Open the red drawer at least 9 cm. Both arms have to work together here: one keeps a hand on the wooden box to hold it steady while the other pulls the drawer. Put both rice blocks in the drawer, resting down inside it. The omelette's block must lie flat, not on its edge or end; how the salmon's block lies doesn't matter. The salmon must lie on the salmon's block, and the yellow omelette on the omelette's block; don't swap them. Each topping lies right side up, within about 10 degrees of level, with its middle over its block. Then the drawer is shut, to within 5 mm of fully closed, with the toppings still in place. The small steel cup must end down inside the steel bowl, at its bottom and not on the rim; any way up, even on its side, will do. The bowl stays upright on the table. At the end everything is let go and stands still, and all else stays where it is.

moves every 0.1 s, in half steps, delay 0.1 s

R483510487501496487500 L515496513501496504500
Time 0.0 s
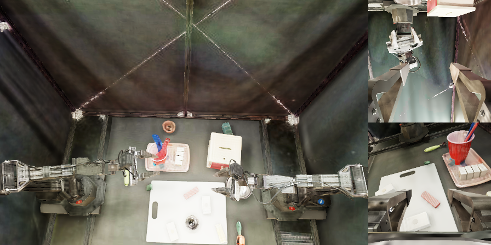C563 R532769312411545510479480404057 L477752327598516513488497599057

R466518475503490477500 L530494526499494506500
R437532446509480457491 L562480550502488510495
R417542422514472444491 L585470567503484514495
R416554400520468432488 L602472580502482518493
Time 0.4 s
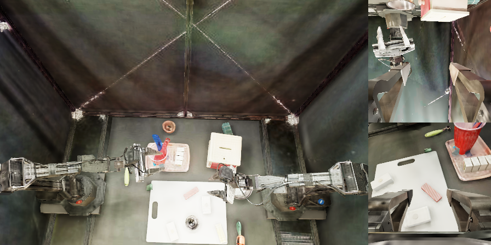C563 R527775308422562506481487403052 L484752333596522518483497598054

R424558390523468429492 L607476585500480520495
R443562382529468428489 L610484588499480523493
R456562379531468429493 L611488586497480523495
R477558378537470434490 L611498584495482524492
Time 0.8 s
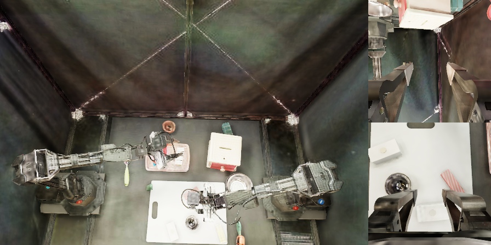C563 R515791288462592508500509400037 L505752349587539529471494595044

R489552379537470438493 L611502582493484524494
R501534402533476454493 L609516576492486526491
R503518423524482468500 L608522572488488527494
R499498459513490487500 L604536563486490528491
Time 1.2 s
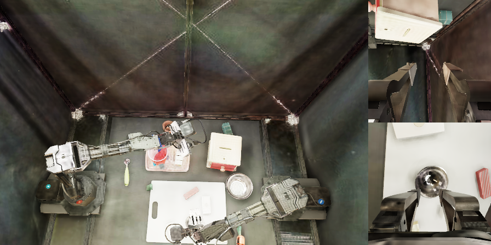C563 R516801272491597522518524405028 L521758361577555533464494593035

R494486481505494497500 L600546555484494530494
R490478492 L587556540484498528491
R488476492 L575558532481500527494
R490478492497498505500 L553540519486502520494
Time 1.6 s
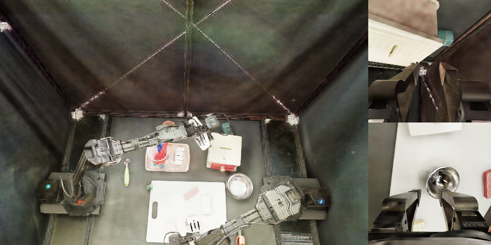C563 R516803269496596527522527406027 L539777371559576527462497592023

R490478492497498507500 L538520512490504512500
R492480494 L522488507
R495482495 L513468503
R497484495 L507466503
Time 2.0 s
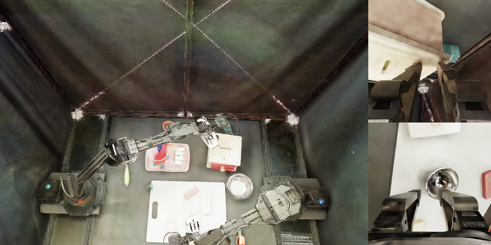C563 R516802269495596526522527406027 L543783372554582522463500593020

R496488493 L505466503
R497494497 L506468501
L506468501
L504472499
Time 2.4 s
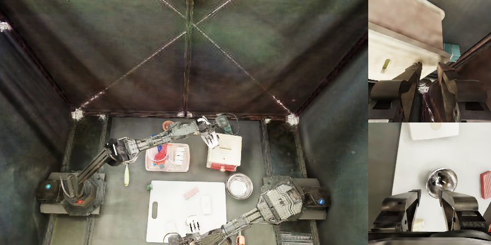C563 R515800269493596526522527406027 L544782372554581522463500593020

L502474502
L502478502
L504478499
L502480500
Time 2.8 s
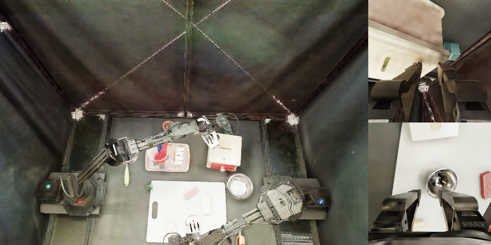C563 R515800269493596526522527406027 L544782372554581522463500593020

L502486498
L500494500
hold
hold
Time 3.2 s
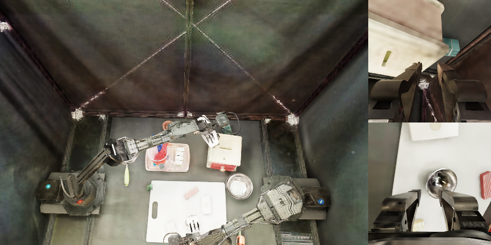C563 R515800269493596526522527406027 L544779373555580522463499593020

hold
R500510502
R501520506
R502530508
R505540511
R505546513
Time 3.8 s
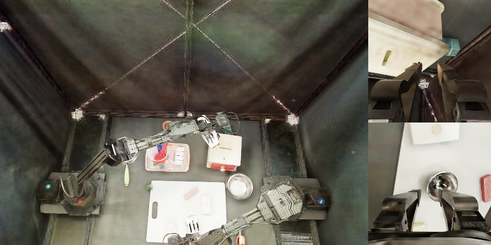C563 R514801268490596524523526406027 L544779373555580522463499593020

R507550515503502493500
R510540516503504493500 L499504496
R512530516503504493500
R511524514503504493500
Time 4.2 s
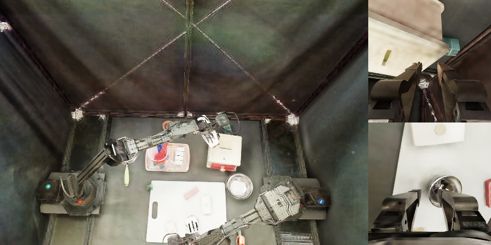C563 R513805268491597524524526406027 L544779373556580523463499593020

R511524512503504495500
R511522512503504495500 L498506498
R511522512503504493500 L498502502
R508516508 L500498502
R505508505
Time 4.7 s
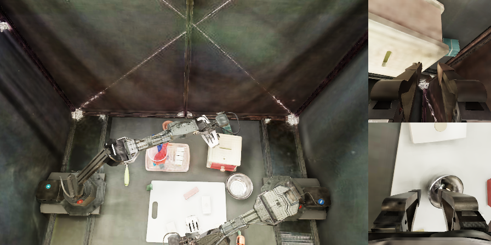C563 R514807269493596525523526406027 L544780373555580522463499593020

R503504503
hold
hold
hold
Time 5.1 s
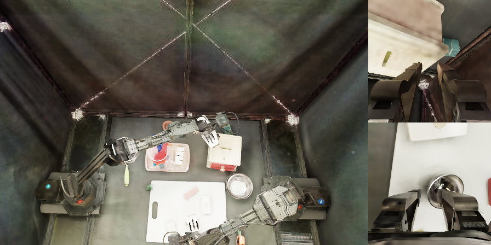C563 R515808270493596525523526406027 L544779373555580522463499593020

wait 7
R500500498500500500473
R500500498500500500473
R500500500500500500486
R498498498500500502495
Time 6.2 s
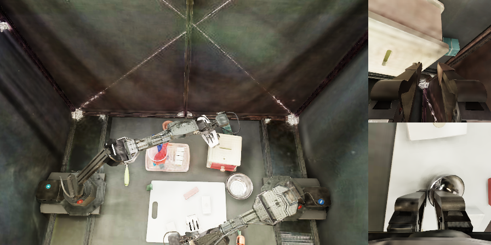C563 R515808270494596526523526406006 L544779373555580522463499593020

R498500500500500500495
R498500500500500500495
R501478494
R502456489
R512418499498502502495
R518380506497502505495
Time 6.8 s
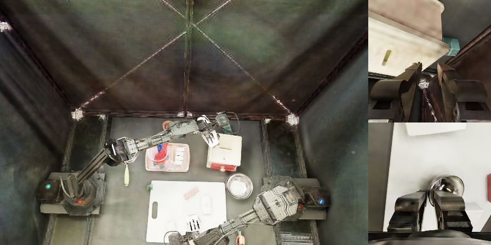C563 R517804271497596527522527406006 L544779373555580522463499593020

R551392536495510507495
R580422564493520506495
R601456586493530504495
R607472593493534504495
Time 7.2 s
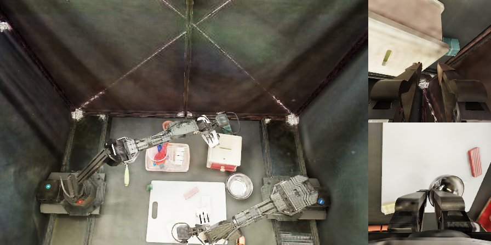C563 R527790277497597525515525404006 L544779373555580522463499593020

R611484592492532502495
R610488590492532502495
R611492592494532501495
R611494592494532501495
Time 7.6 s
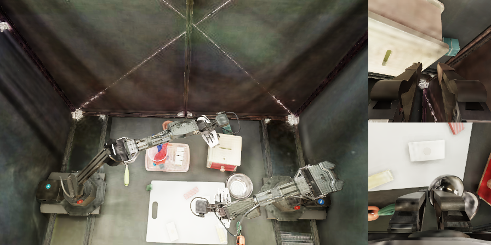C563 R548787296501598520493520402006 L544779373555580522463499593020

R609506586494532501495
R605516583494530499495
R577530559496518499495
R549540536498510498495
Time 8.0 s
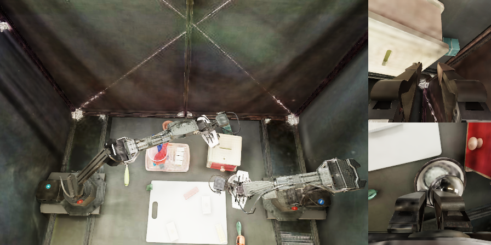C563 R566788311503599516474517405006 L544779373555580522463499593020

R523530513
R511516504
R507508503
R502506500
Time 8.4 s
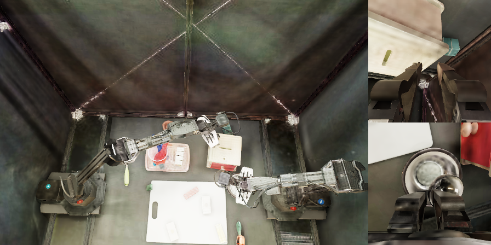C563 R568791312503599516473516405006 L544779373555580522463499593020

R502506500
R502506500
R504506501
R500504500
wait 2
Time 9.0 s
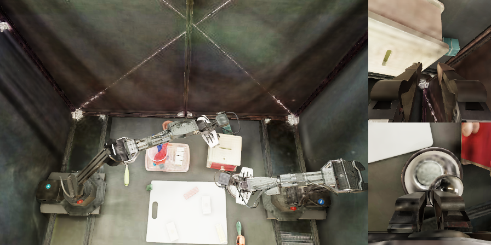C563 R569792312504599516474516405006 L544779373555580522463499593020

hold
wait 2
R500514500
R498528500
R500542502
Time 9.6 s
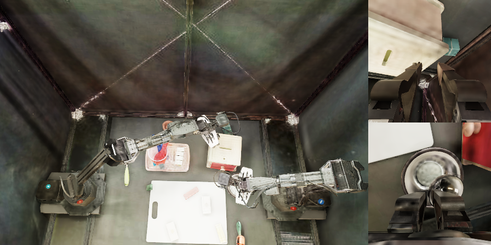C563 R568794312504599516474516405006 L544779373555580523463499593020

R501548504
R500550502
R500550502
R500546502
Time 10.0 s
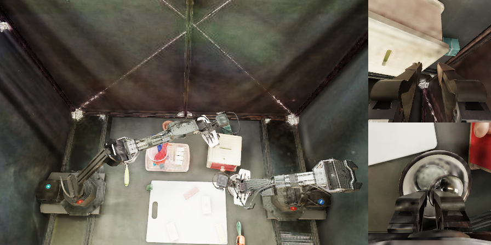C563 R568802312504599516475516405006 L544779373555580523463499593020

R502542502
R502526502
R502512502
R504504501
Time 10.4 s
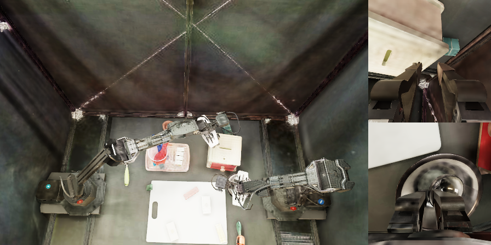C563 R568807312503599516475516405006 L544779373555580523463499593020

R504502501
hold
R504502499
hold
hold
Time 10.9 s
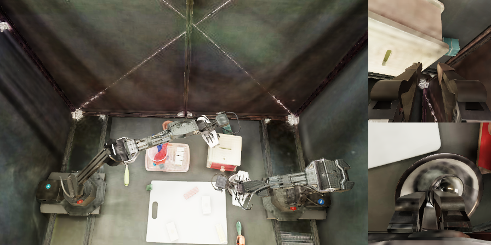C563 R568808313504599516474516405005 L544779373555580523463499593020

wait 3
R500500500500500500514
R500500500500500500513
R500500500500500500510
hold
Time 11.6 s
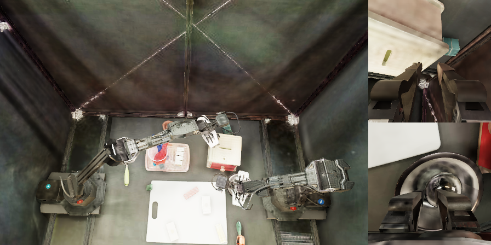C563 R568808313504599516474516405017 L544779373555580523463499593020

hold
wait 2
R500480498
R497458495
R490422494
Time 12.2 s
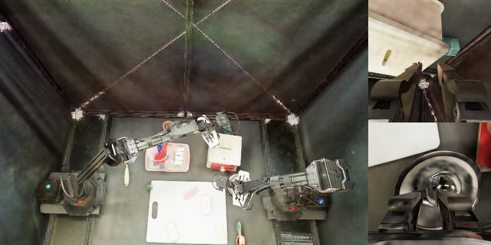C563 R569806313505599516473517405017 L544779373555580523463499593020

R480396494501500504500
R471418508515524511500
R464452520527548519500
R459480528536560523500
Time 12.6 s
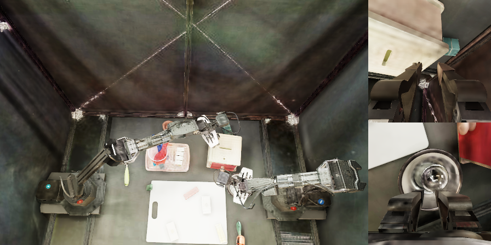C563 R568794314504598521461521410017 L544779373555580523463499593020

R459492530538562522500
R459498530537560520500
R460500531539560520500
R460502533541558526505
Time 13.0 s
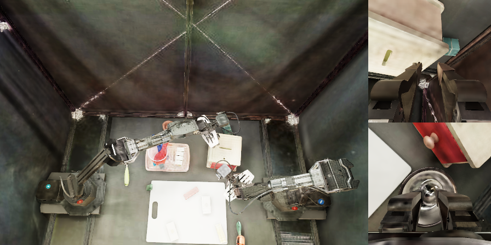C563 R562793320506590543422531446017 L544779373555580523463499593020

R456502534542554532505
R456502534543550536511
R454502535546548539509
R456502532546544539512
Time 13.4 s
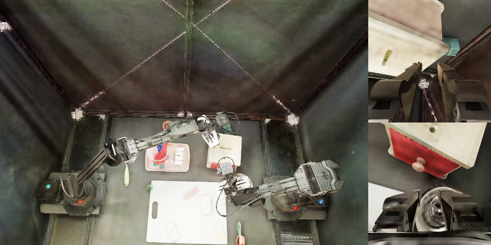C563 R556795327508577563403521487029 L544779373555580523463499593020

R460500531545542535508
R466498524535530527507
R473496516525522521500
R481494508515510511500
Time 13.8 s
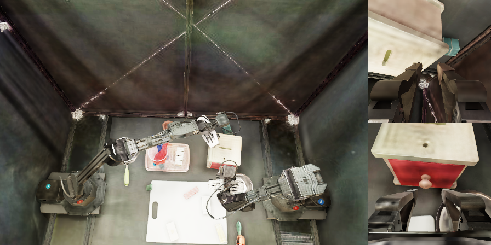C563 R552796331511565575401504511039 L544779373555580523463499593020

R488492503507502505500
R490490500
R491492498
R491492498
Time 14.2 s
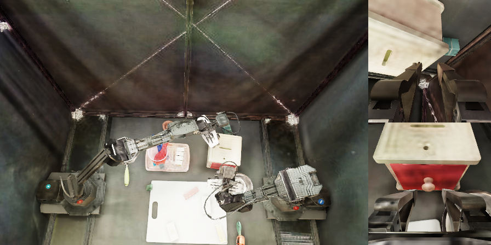C563 R551796332512562578401501515039 L544779373555580523463499593020

R491492498
R493494497
R496496499
hold
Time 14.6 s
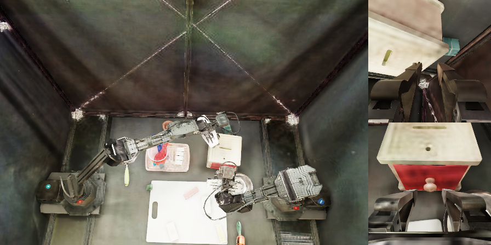C563 R550796332511561578401500514039 L544779373555580523463499593020

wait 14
R503510512 L502510500
R503520524 L502520500
R508528535 L502532500
R515534542 L500542500
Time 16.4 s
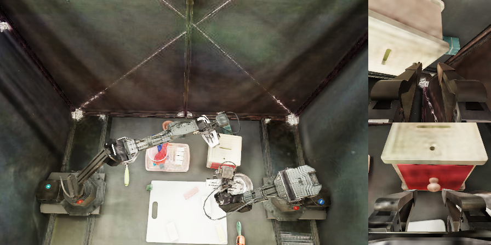C563 R548797333509562578401498513039 L545780373556579523463499593020

R515524529 L498544500
R512514516 L498544498
R510508508 L498530498
R512508506 L494530499
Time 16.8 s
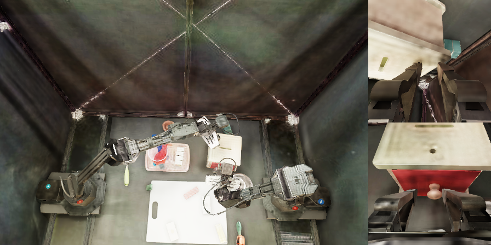C563 R549799337509562578401498513040 L545783373557578523463499593020

R512508506499502496461 L491530498497498507500
R512508506499502496461 L493532497497498507500
R507506505500500498474 L493532495497500507500
R507504503500500498478 L493532495497500507500
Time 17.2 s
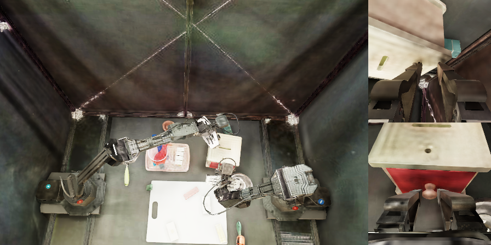C563 R549800337510561578401499513023 L546783373558578524463500593020

R507504503500502498478 L493530495497500507500
R504504501500500498478 L493532495497500507500
R496504499500510498490 L496528499497510507500
R487504499500518498490 L498530502497522507500
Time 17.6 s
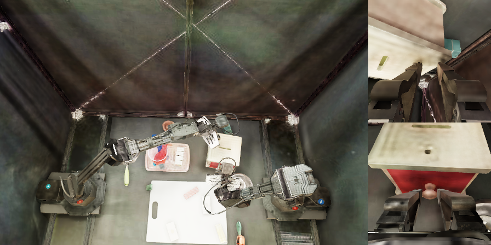C563 R550800338511561579401499514023 L546783373558578523465499593020

R479504497498524500490 L499530506497528507500
R472504496497526503490 L502530508497530505500
R470504484497526503490 L499532506495518505500
R466504475497524503490 L495530503495506505500
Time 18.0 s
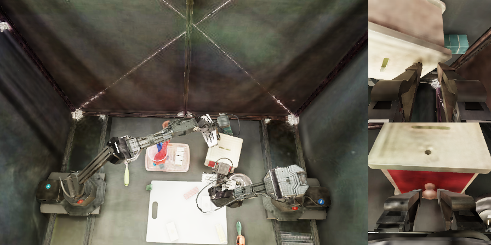C563 R547800338523560577404500528023 L547783374561578513481499598020

R468504456497514503490 L492530502497500507500
R470502439497506503490 L490528502499500506500
R471502426 L490530502499500506500
R472502422 L490530502497500507500
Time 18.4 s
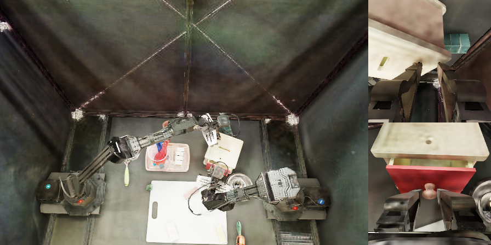C563 R543800333528559575406501534023 L548783374561578512481500598020

R475504424 L490530502497502507500
R475502424497498503490 L490530500497500507500
R481504433 L490530502499500506500
R485504442 L492530502499500506500
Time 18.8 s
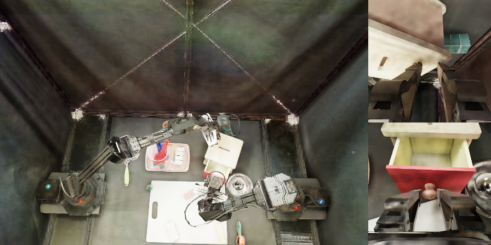C563 R539800322527559576406500534023 L548783374562578512482500598020

R491504459 L490530502499500506500
R494504473 L490530502498500509500
R498504480 L490530500498500509500
R498502482 L490530500499500506500
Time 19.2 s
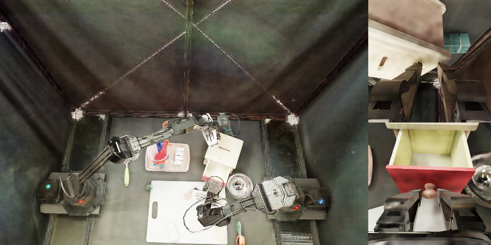C563 R538800319527559576406500533023 L548783374561578512482500598020

R498504482 L492530500499500506500
R498502482 L490530500497500507500
R498504482 L488530503497500507500
R498502482 L488530503497500507500
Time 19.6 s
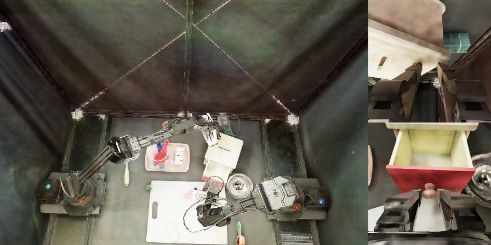C563 R538800319527559576406500533023 L548783374562578512482500598020

R498504482 L488532501498500509500
R498504482 L490528500497500507500
R498504482 L490528502499500506500
R498502482 L490528500499500506500
R498502482 L490526500499500506500
R498502482 L490526500497500507500
R498504482 L492528500497500507500
R496502474 L492526500499500506500
R493504469 L490530500497500507500
R493502471 L490530500498500509500
R496504474 L490530500497500507500
R497504478 L490528500497500507500
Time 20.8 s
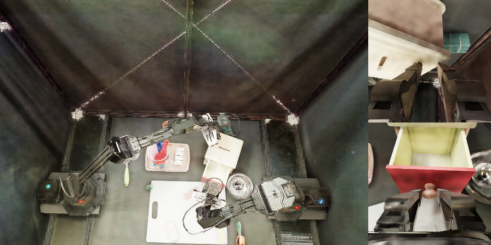C563 R537800317527559576406500533023 L548783374562578512482500598020

R498504482 L490528500497500507500
R498504482 L492526500497500507500
R498504482 L492528500499500506500
R498502484 L490530500497500507500
R498502482 L490528500497500507500
R498504484 L492528500499500506500
R498504480 L492528500499500506500
R497502476 L490528502497500507500
R497504476 L492526500499500506500
R497504478 L490530500497500507500
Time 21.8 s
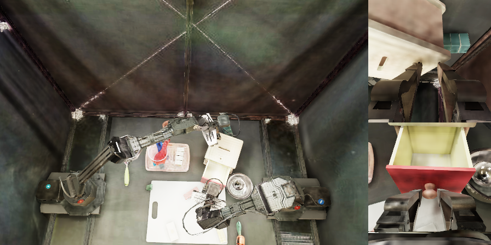C563 R537800316527559576406500533023 L548783374562578512482500598020

R498502482497500503514 L490528500497500507500
R498504482497500503514 L490528500499500506500
R498502482497500503512 L492528500499500506500
R497496486 L492526500497500507500
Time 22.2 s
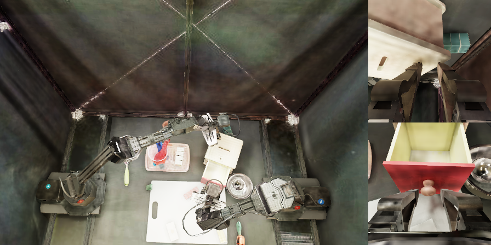C563 R537801314527561575406500534036 L548783374562578512482500598020

R496494493 L492526500497500507500
R495494497 L490528500497500507500
R496494499 L490528500499500506500
R491480486 L490506500497500507500
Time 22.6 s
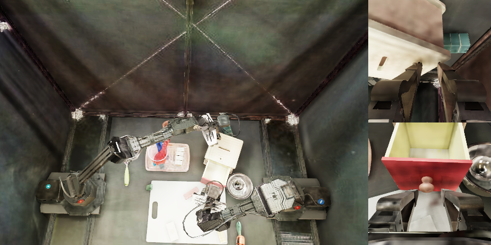C563 R537801313526561575406500533036 L548783374562578512482500598020

R486468472498498500500 L490484502497500507500
R463464445484488500500 L459462511499490504500
R440466425471480500500 L431444522500480500500
R417480414455470502507 L397436535503470495500
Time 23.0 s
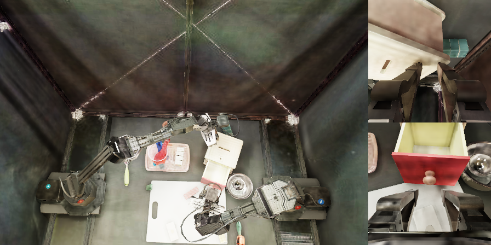C563 R531797306523566571404503528036 L542782374557581512478500598020

R403492407446464504507 L376432548504464491500
R397500404439462503508 L367440548504462491500
R394504403437460504505 L369450546505462493500
R393508405437460502507 L399462533505472493500
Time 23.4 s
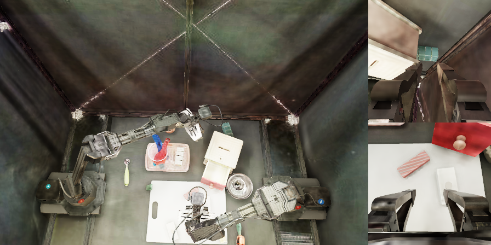C563 R515797288508588547400509501046 L520774381555580526457500590020

R392508409437462502505 L425468523505480495500
R395512417441466503507 L459478511503488497500
R400514420443468502505 L483482506502494498500
R423520439460478503500 L495486503
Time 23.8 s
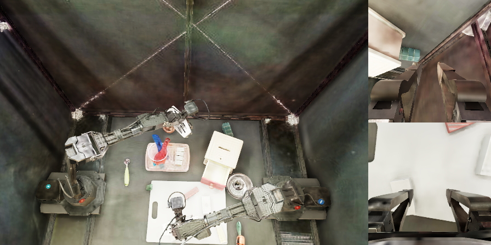C563 R498800271502599514403506475055 L511772383553579532450499586020

R446522461472486502500 L495488503
R469512482484494503500 L497488503
R481502496493498504500 L497486505
R488496503 L497488505
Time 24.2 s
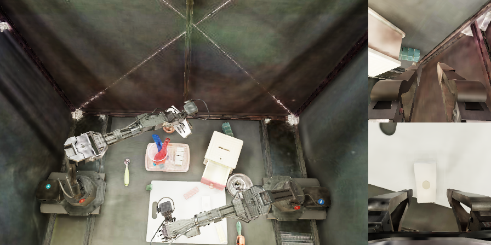C563 R492803265502600503405503469055 L511771383553578532449499586020

R489494507 L498494502
R489492505 L498496502
R489496507
R491496506
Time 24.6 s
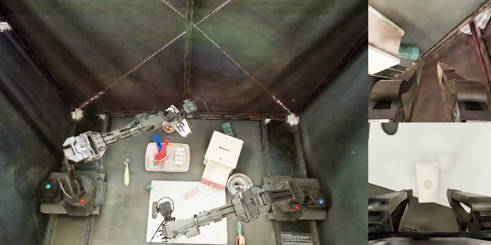C563 R492803266502600503405502469055 L510770384554578532449499586020

R494496501
hold
hold
hold
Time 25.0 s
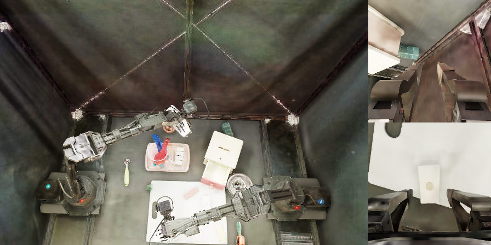C563 R491802266501600502405501469055 L510770384554578533449499586020

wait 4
R500514502
R500526502
R502534502
R505540505
R507530505
